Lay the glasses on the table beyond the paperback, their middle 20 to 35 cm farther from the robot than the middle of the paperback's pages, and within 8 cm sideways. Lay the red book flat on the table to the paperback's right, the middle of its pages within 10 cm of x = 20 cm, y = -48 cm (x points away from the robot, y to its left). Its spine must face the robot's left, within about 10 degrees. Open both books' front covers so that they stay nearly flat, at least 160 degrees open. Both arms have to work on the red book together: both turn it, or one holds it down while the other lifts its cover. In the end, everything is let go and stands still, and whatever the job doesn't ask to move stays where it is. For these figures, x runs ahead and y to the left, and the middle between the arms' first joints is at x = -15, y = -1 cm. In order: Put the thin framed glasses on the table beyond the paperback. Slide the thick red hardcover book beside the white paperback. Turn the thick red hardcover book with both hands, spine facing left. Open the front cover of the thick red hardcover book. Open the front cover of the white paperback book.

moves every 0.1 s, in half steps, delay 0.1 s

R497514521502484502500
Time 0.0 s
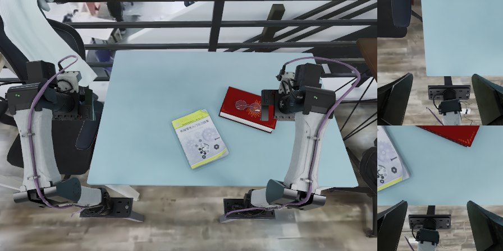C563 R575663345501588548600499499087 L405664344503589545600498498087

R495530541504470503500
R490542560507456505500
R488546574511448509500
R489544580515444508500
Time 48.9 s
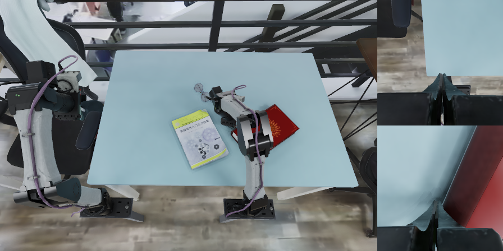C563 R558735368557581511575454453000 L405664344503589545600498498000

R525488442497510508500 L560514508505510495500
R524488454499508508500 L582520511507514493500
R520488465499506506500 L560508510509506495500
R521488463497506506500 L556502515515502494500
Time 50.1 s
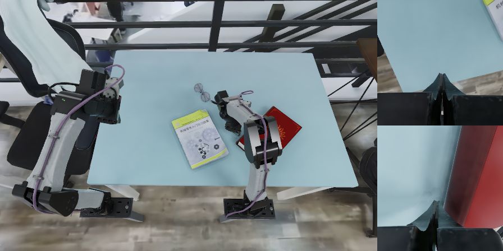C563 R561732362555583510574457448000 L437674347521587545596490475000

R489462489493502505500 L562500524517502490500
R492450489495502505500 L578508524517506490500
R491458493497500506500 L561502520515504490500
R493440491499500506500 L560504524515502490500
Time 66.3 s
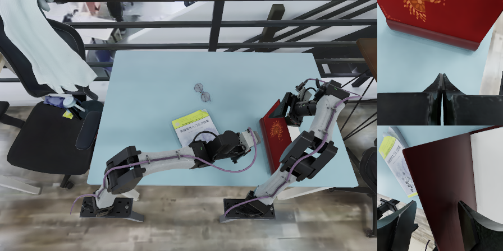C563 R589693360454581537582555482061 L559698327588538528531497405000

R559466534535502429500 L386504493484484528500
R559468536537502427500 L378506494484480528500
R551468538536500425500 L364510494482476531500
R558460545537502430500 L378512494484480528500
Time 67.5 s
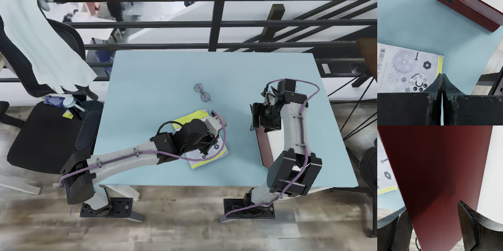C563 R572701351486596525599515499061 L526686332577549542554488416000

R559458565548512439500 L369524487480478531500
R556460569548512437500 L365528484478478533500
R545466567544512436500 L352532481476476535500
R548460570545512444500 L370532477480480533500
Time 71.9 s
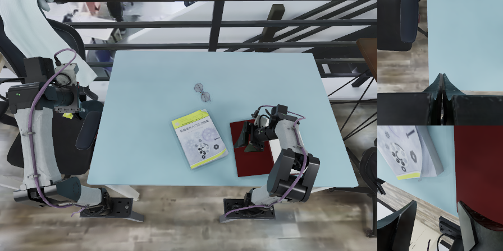C563 R556716336443581517581559492060 L403661351500583555600500499000

R534514532539492521500 L513518446477504495500
R527516533539494507500 L512516452479502497500
R521516536540494495500 L509512460483500496500
R527518539539498489500 L506508469488500498500
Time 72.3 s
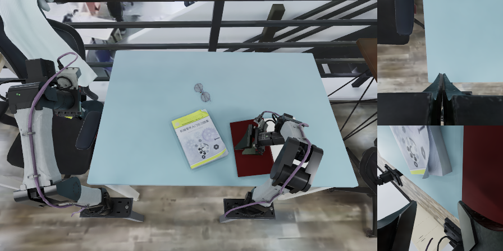C563 R555717334427566517566575492060 L404663347503587549600499497000

R532522544538498485500 L503504479492498499500
R535524548540498483500 L502502488
R535526552540498481500 L501498494
R535528552540498481500
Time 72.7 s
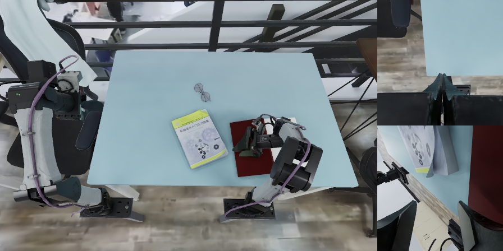C563 R553718333423561517561579491060 L405664344503589545600498497000

R537526554541498478500
R541524553541498476500 L498496500
R544520555541500474500 L498496500
R546518554539500475500 L498496500
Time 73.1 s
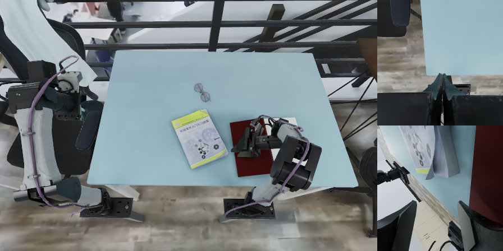C563 R552719333422560517559580492060 L405664344504590544600498497000

R545516552539500475500
R547516552539500475500
R545514550537500475500
R540512545533500477500
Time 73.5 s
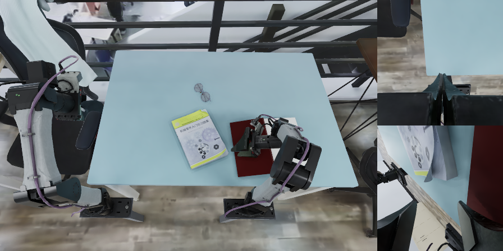C563 R552720334422560519561579496060 L405664344503589545600498497000

R536508540528500480500
R529504533522500485500
R520502528517500488500
R513500522513500492500
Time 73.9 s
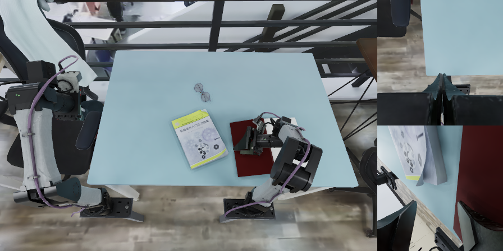C563 R555722337426563524566575503060 L405664344503589545600497498000

R508498515508500497500
R503498508
hold
hold
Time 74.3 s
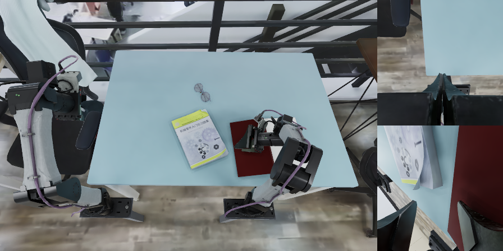C563 R557722339428564527568573506060 L405664344503589545600497498000

hold
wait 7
R481510496498502500460
R465518497498502500460
R451526494498502500460
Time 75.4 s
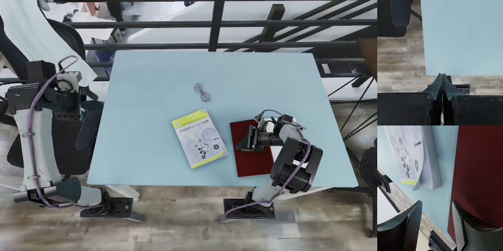C563 R557722339429564527568573506032 L405664344503589545600498498000

R441524494500502500479
R440514502502502500489
R443508510
R443502512504504499500
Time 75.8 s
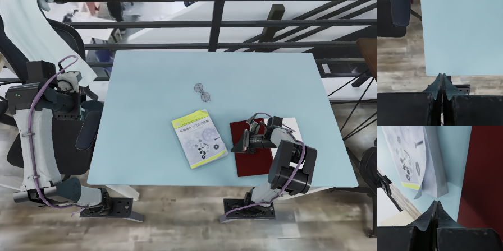C563 R548726338428565525568574505000 L405664344503589545600498498000

R445502509504506499500
R452496506502506500500
R463492507502506498500
R473482508504506497500
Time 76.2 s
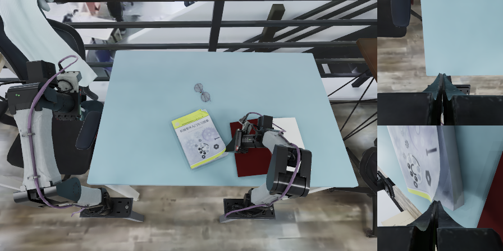C563 R540725338427564525567574505000 L405664344503589545600498498000

R476474503
R469454494
R460438487
R443420479
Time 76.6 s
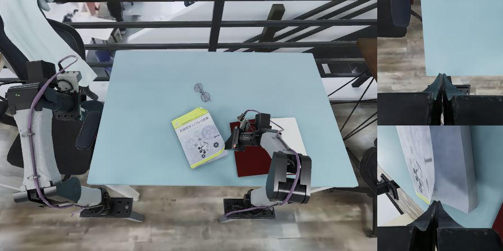C563 R537720339428563528567574506000 L405664344503589545600498498000

R432410473
R417410467494504497500
R408418462492506497500
R412440461490510497500
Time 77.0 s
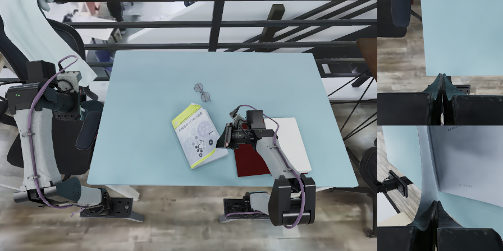C563 R525706335427562527567574511000 L405664344503589545600498498000

R419458466490514497500
R426466478494516497500
R423474486498516498500
R423474496504516499500
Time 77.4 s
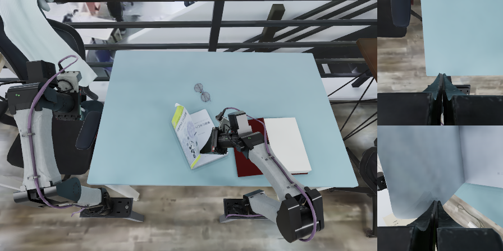C563 R511700325428566521568573507000 L405664344503589545600498498000

R428474504510516501500
R444474516513516504500
R450474521515516506500
R455476524515514506500
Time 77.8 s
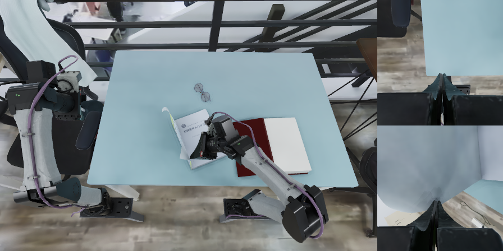C563 R502701321430569519570571503000 L405664344503589545600498498000

R454478520515512506500
R456480520515510506500
R460482521515510506500
R463484523513510506500
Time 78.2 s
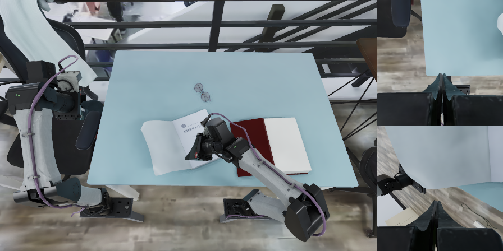C563 R497700320430569521571571503000 L405664344503589545600498498000

R465484523513508506500
R464484521513508506500
R464482519513508506500
R469480522513508508500
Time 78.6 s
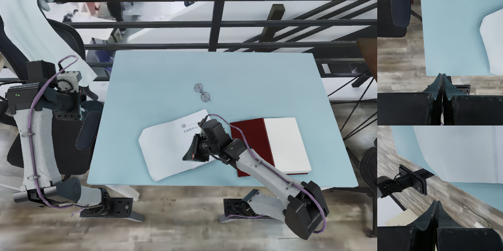C563 R495701319431569522571570503000 L405664344503589545600498498000

R475480526513508508500
R477480525513506508500
R479482523513506506500
R479482523513506506500
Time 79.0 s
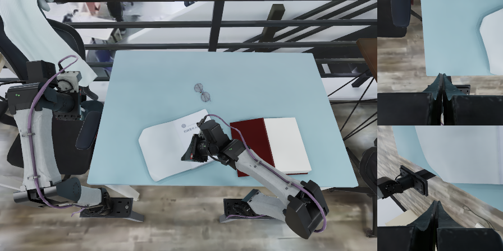C563 R494701319431569523571571503000 L405664344503589545600498498000

R481482523513506506500
R483482520511504507500
R486484516509504507500
R491490511504502503500
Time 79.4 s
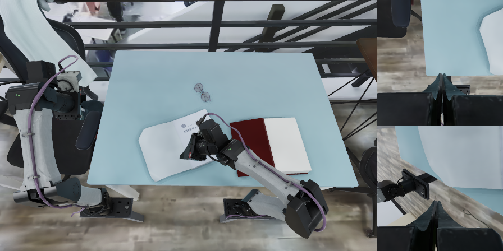C563 R492699321430567527570571504000 L405664344503589545600498498000

R497496504
hold
hold
hold
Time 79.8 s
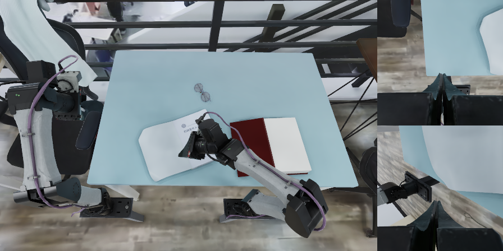C563 R491698322430565528569572505000 L405664344503589545600498498000

R513500492509492489540 L500500500500500500540
R524500487515484476540 L500500500500500500540
R536500481522476465540 L500500500500500500540
R549506475522472457540 L500500500500500500540
R559516470522470451540 L500500500500500500540
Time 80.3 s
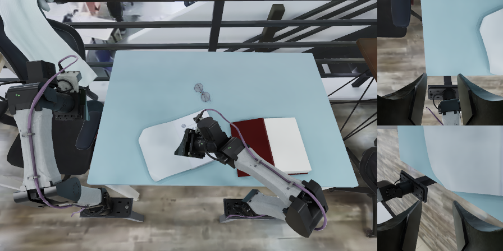C563 R491695322432567530573567515054 L405664344503589545600498498053

R566522465521470447524 L500500500500500500525
R568520465521470447507 L500500500500500500507
R570520464523470446500
R572516466523470446500
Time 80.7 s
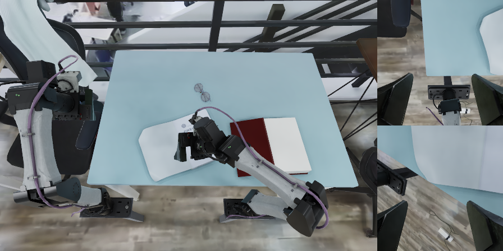C563 R496695319442575530581549533087 L405664344503589545600498498086

R572512468523470446500
R573508472524472450500
R569506475522476455500
R568508477517480459500
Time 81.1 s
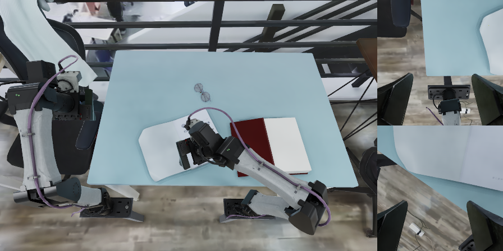C563 R501696316453582533582527550087 L405664344503589545600498498086

R556504482512486468500
R552500485510488472500
R550500483510488472500
R550500481512486472500
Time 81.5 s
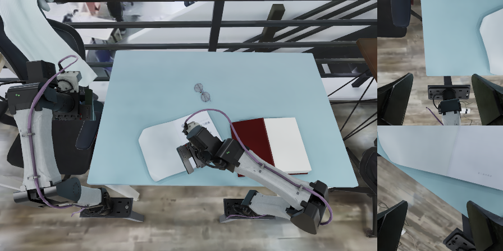C563 R505697315461585536581513557087 L405664344503589545600498498086

R550498481512486470500
R548498483509488475500
R543498488506492481500
R539500491502496484500
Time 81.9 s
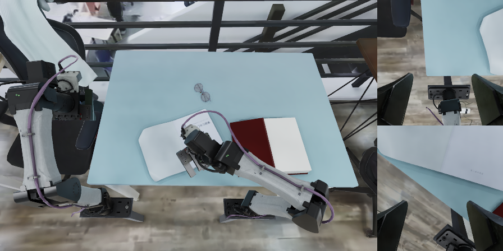C563 R507697313465586538578504562087 L405664344503589545600498498086

R537500489500496488500
R535500487500498488500
R533500488501498490500
R529500490499498490500
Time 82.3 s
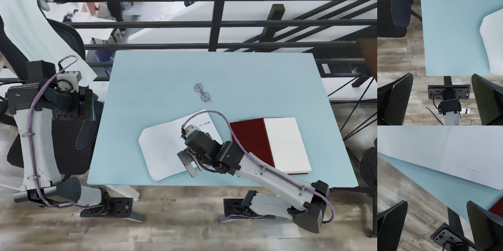C563 R509696313467586539578501563087 L405664344503589545600498498086

R521504491499498492500
R511506494497500494500
R506504497
hold
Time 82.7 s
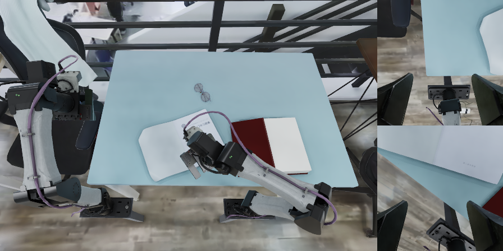C563 R512696312470587539577499564087 L405664344503589545600498498086

hold
hold
hold
hold
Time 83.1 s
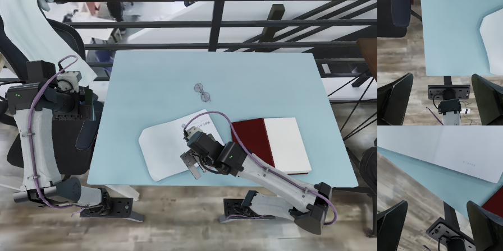C563 R512696312470587538577498564087 L405664344503589545600498498086

hold
hold
hold
hold
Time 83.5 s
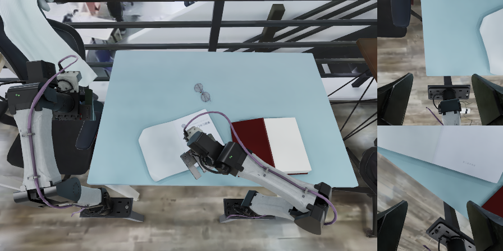C563 R512696312470587538577498564087 L405664344503589545600498498086

hold
hold
hold
hold
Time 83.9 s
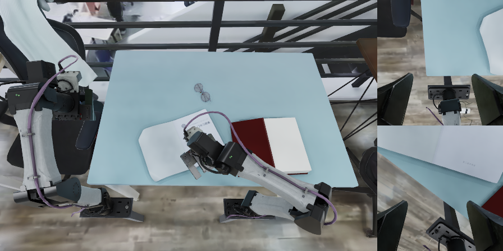C563 R512696312470587538577498564087 L405664344503589545600498498086

done
